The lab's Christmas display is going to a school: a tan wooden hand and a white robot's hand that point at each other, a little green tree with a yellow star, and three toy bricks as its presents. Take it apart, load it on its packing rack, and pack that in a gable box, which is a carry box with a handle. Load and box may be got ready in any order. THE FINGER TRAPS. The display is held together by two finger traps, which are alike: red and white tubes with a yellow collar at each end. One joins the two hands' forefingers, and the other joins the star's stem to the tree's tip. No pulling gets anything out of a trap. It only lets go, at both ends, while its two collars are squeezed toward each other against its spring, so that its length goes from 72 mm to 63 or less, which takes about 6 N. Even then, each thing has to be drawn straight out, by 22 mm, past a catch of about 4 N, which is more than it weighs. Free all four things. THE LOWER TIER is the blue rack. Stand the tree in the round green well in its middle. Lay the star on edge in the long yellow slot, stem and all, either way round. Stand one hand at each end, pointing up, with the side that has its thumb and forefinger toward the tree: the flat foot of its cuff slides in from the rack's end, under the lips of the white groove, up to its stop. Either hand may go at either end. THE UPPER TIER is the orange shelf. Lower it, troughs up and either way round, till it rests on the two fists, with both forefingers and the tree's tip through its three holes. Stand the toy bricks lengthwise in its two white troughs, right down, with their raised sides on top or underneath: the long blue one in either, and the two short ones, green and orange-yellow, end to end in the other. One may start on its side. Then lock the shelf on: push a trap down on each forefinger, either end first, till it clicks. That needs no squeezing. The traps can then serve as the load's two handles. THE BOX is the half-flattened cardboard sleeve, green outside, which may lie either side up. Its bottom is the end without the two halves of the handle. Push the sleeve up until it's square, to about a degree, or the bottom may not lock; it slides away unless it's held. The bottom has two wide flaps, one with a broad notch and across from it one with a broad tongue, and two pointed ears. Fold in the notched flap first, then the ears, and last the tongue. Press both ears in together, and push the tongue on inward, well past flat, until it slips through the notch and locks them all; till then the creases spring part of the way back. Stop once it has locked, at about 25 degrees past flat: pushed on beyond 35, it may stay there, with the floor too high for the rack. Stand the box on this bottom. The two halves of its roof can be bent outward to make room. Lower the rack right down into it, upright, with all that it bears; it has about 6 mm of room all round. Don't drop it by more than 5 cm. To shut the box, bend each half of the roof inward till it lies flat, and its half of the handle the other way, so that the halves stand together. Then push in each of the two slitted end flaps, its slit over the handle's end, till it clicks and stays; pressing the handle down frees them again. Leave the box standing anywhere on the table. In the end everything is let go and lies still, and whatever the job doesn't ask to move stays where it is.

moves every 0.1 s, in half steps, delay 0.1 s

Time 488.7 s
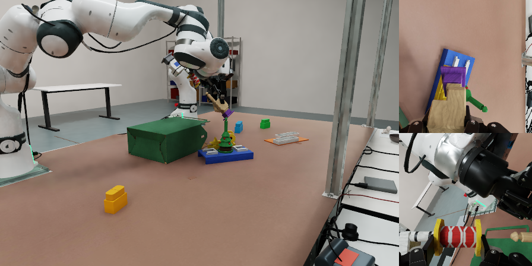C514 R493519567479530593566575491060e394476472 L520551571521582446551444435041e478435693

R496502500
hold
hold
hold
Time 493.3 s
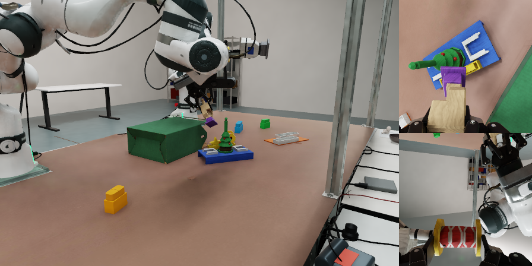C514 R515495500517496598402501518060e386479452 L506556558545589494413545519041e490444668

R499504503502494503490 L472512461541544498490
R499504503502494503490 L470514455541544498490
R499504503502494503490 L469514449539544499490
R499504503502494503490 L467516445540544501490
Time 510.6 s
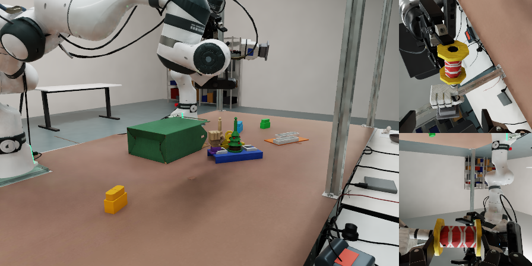C514 R514496500515495599401499515060e388481453 L522485519550546426502584554084e487438680

L518498442487502510500
L516500446490502511500
L514498449490502511500
L513494452491502508500
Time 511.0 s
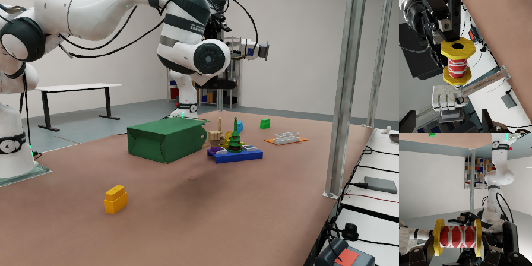C514 R514496500515495599401499515060e388481453 L525486514549545425502585552084e491440677

L512492455491500508500
L512492458491500508500
L511492460491498508500
L510490466491498508500
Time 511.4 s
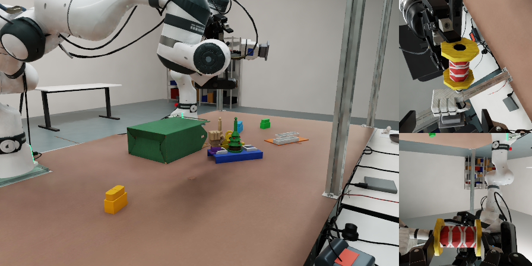C514 R514496500515495599401499515060e388481453 L526487511548544424502586552084e494441674

L508488471493498507500
L506488475493498507500
L507486477493498507500
L505486478493498507500
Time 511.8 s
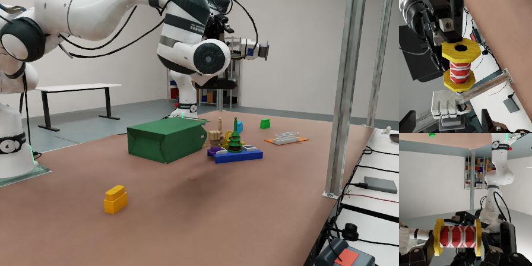C514 R514496500515495599401499515060e388481453 L526488510547544424502586551084e495442673

L505486478493498507500
L505488478493498507500
L505488478493498507500
L505488478493498507500
L505488478493498507500
L505488478493498507500
L505490481494498506500
L502494485
L501498490
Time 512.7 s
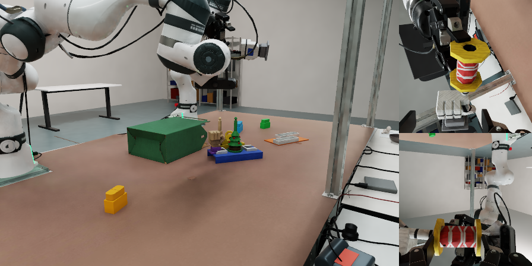C514 R514496500515495599401499515060e388481453 L527486508547544423500587549084e496443672

L501500495
hold
hold
hold
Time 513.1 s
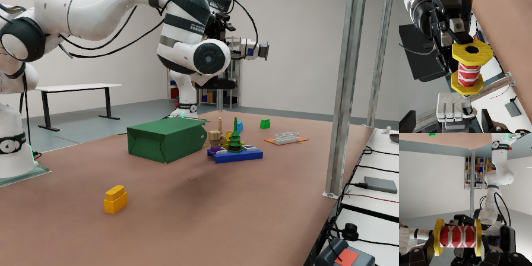C514 R514496500515495599401499515060e388481453 L527486507547544423499587549084e497443671

hold
hold
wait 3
L511508487
L520518471497500499500
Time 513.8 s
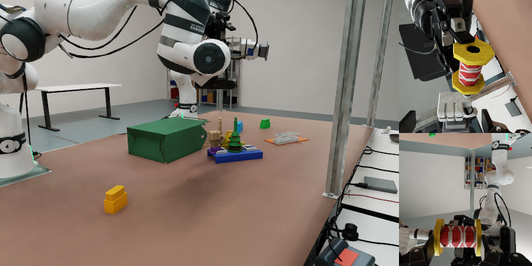C514 R514496500515495599401499515060e388481453 L527486507547543423499587549084e497444671

L527528456496502500500
L528536446495502503500
L527538444496502505500
L526532447496502505500
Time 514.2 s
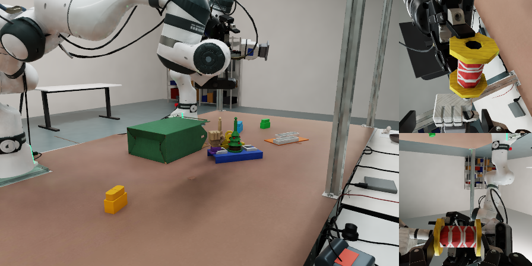C514 R514496500515495599401499515060e388481453 L531489503548541422499588547084e500446667

L519522458
L512512467
L507504477
L502498485
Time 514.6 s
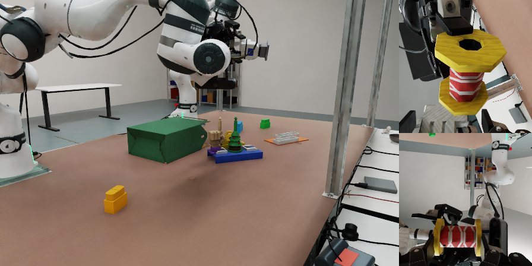C514 R514496500515495599401499515060e388481453 L534494497547542422498589546084e504451662

L502496492
L500496496
L501496497
hold
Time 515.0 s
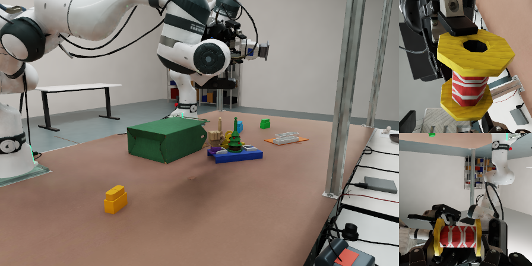C514 R514496500515495599401499515060e388481453 L535494496547541422498589545084e505452660

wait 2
L499498498499502498460
L499500498499502498460
L497500499498502501460
L497500499498502501460
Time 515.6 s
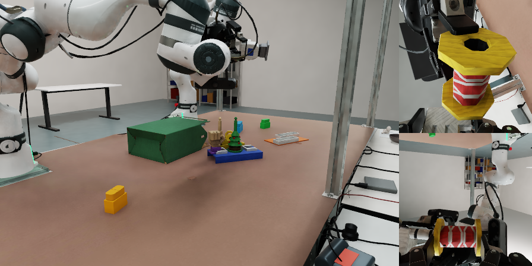C514 R514496500515495599401499515060e388481453 L535494495547541421499589545061e505452660

L497500499498502501460
L497500499498502501460
L497500499499502503460
hold
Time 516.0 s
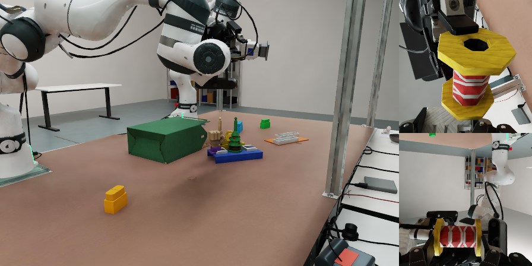C514 R515496500515495599401500515060e388481453 L535494495547540421499589545057e505452660

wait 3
L497498499498502497490
L496494500498502492490
L495492499497504488490
L495490499498504485490
R491500501 L504492500498502489490
R482500504 L513494499500502493490
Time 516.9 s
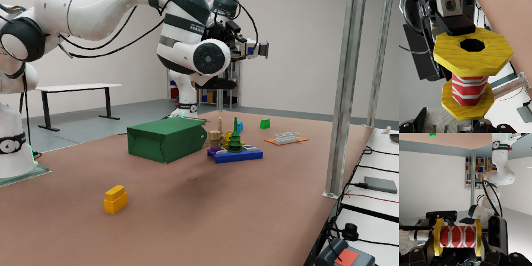C514 R515496500515495599401500515060e388481453 L535493495548537420504590544057e505452660

R474500507 L522496498
R466498506 L532494499
R460498508 L540494497
R460498508 L543494497
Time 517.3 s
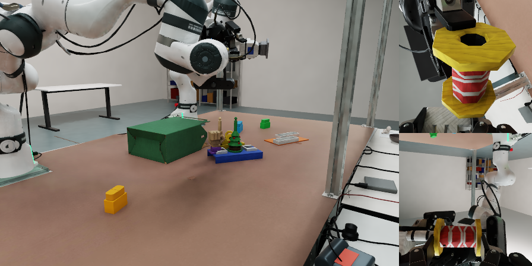C514 R513496500516496599401500516060e386478452 L536493495548537420505590544057e505453660

R465498505 L532494495
R469496500 L522494494
R471496499 L518494496
R473496498 L518492496
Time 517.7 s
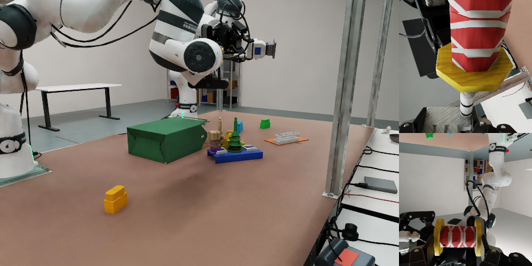C514 R509496501515497599401500515060e383474452 L541493494549536421505590544057e507454659

R480496498 L513492499
R486494497 L509492499
R491494496 L504494500
R495492496 L501494502
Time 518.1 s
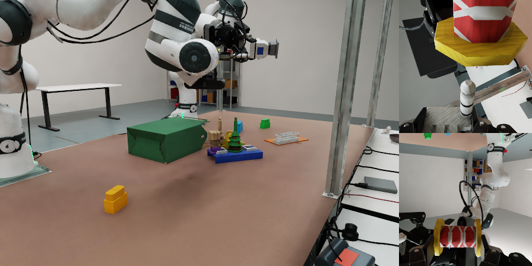C514 R506497502515497599401499515060e381472452 L543493494549536421505590544057e507455658

R497492495 L501494502
R497492495 L501494502
R497492495 L501494502
R497492495 L501494502
R497492495 L501494502
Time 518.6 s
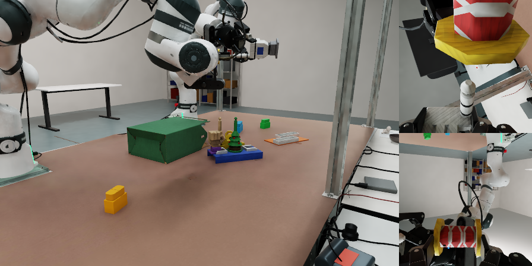C514 R506497502515497599401499515060e381471452 L543493494548536420505590544057e507455658

R497492495 L501494502
R497494495 L501496502
R498496497
hold
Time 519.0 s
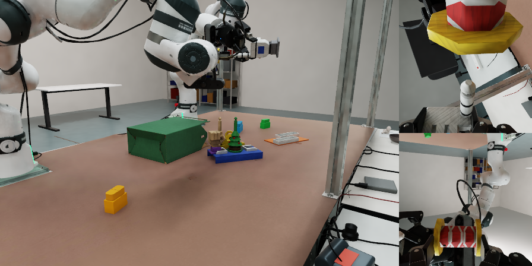C514 R506496501515496599401499515060e381471452 L543493494548536420507589544057e508455659

L496498500
L496498500
hold
hold
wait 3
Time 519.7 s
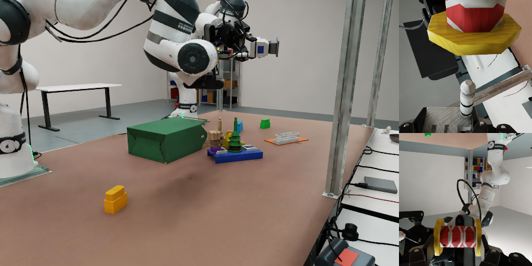C514 R506496501515495599401499515060e381471452 L543492494548536420507590544057e508455659

hold
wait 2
R488528496489498497490 L509520515495494510490
R473556493479494492490 L519540531492490521490
R464574491471492492490 L522550540489490528490
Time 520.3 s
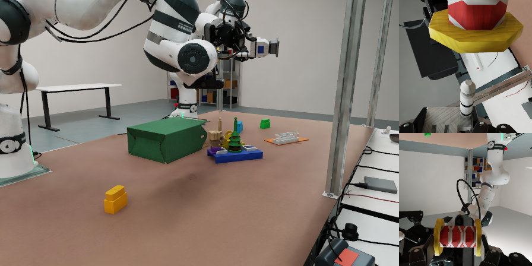C514 R506496501515496599401501515060e381471452 L544493494548536420504590543057e508455659

R453592489462492491490 L526558550489490532490
R448600487457490491490 L524558555489488535490
R449596489457490491490 L523550556489488532490
R449596489454490490490 L520548560488488533490
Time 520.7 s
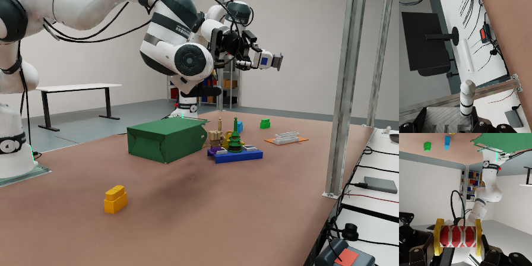C514 R500507500511507599401508511060e379469452 L548502499546540420487591539057e511455661

R451600488453492491490 L520548563488486533490
R455596488454494490490 L517544562488486531490
R457600487453492491490 L518548564488486533490
R454604486450490491490 L519550566487484536490
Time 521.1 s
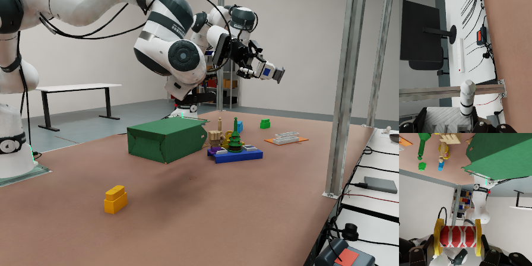C514 R493519499508523597401515504060e377465454 L552510505543543421470590532057e513454664

R461592486455490492490 L515544559489486532490
R461594486453488491490 L517546562489486532490
R459596483450484491490 L515550563489484535490
R466582483455486492490 L511540557491486531490
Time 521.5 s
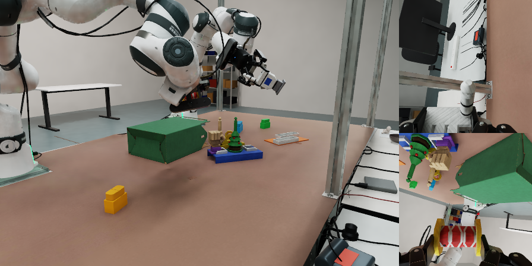C514 R487531498504539592402519496060e375461456 L556519512541545421453585524057e515453666

R466584483454484493490 L512546558490484534490
R464588480451482492490 L512550563489482540490
R471572480458484493490 L508540551491486531490
R469574479455480492490 L509548553490484534490
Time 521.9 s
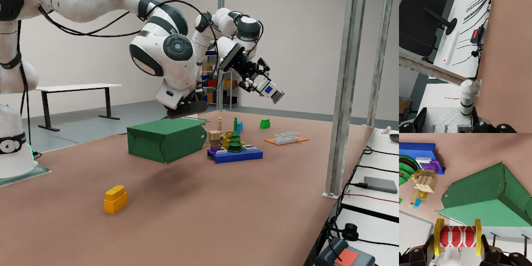C514 R482542498499554584403521485060e374459460 L559526519539548422437576516057e518453669

R467580476451476492490 L510554555489482540490
R463590474445472491490 L510566559489478547490
R463594474445472491490 L510574562489478551490
R461592475444470492490 L512578563489476551490
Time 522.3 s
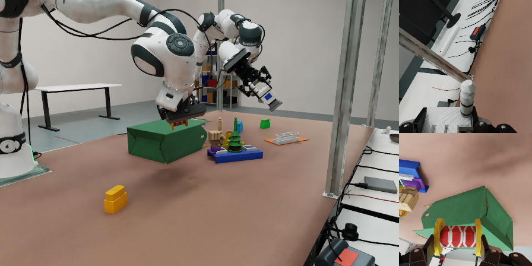C514 R477554497491569572406519471060e374457464 L561533526537551422423563505057e521454673

R462590472444470492490 L511578561487476552490
R462588469443468491490 L510578559488476554490
R462584469444468489490 L508578559488476554490
R464582468446468488490 L508578559488478554490
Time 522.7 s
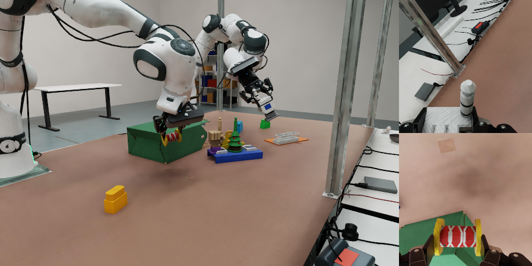C514 R470568495484584552412512454060e375455469 L565544535533555424410543492057e528457678

R467582469447468490490 L507580557488478554490
R475582471455474492490 L504580556487478552490
R483582473463480492490 L502582553487478552490
R497578476474490492490 L495582538489482544490
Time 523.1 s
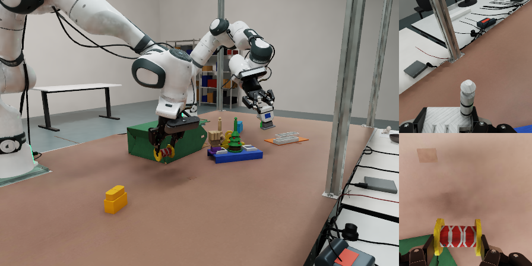C514 R464582494480593532421504439060e376454474 L568554544528559424404519479057e538463685

R507574477482494494490 L490578525492488533490
R517566478485498495490 L486568511494492525490
R522548479488498496490 L483548503495494515490
R525532483488498496490 L484538496496494509490
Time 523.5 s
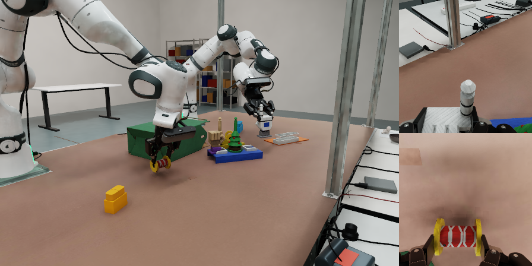C514 R461591493481594526422502437060e378455474 L569565549523560424404503473057e546472691

R527516486488498496490 L484532493499496505490
R527506486488498496490 L487530494
R527504486488498496490 L488530496
R527504486488498496490 L487530494
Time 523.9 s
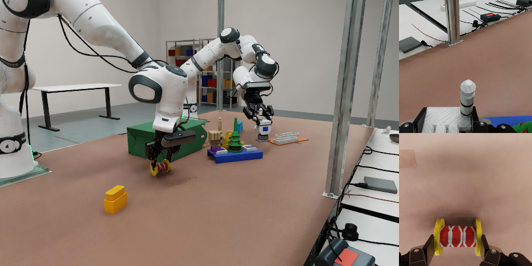C514 R461594493481594526422501437060e379457474 L569569548522560423404501472057e549476691

R527504486488498496490 L489530493
R527504486488498496490 L488530491
R524504490491498496490 L488532491
R517504494 L488526491
